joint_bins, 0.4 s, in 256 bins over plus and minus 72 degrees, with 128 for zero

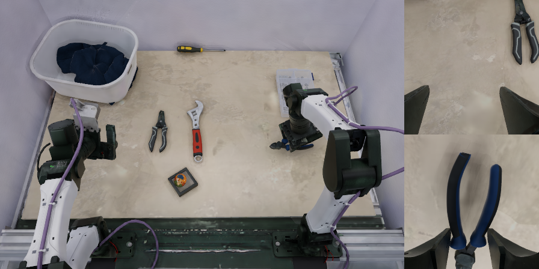R joints 6 102 71 -57 18 77, 317 -292 58, 7 -31 -95, -95 -31 3, 46. L joints 9 49 36 -24 14 10, 273 311 148, 80 -13 -59, -15 -99 0, 87. Camera -162 15 962, 49 -1 -87, -1 -100 1

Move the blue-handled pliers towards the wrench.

128 131 119 141 128 127 2 128 128 128 128 128 128 254
